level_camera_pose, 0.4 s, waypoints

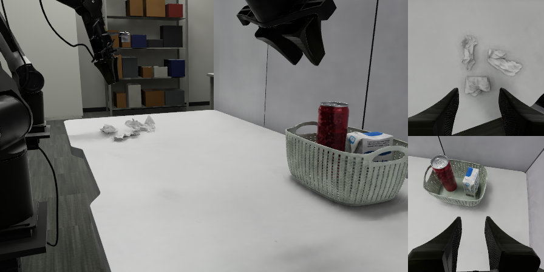R 136 6 510, 57 72 38, 55 1 -84, 29. L -271 92 1116, 26 96 1, 2 0 -100, 51. Camera 255, 0 23 97, 100 0 0
R534502377557572538555501416029 L432523529526596501502500400051

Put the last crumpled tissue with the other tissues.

done
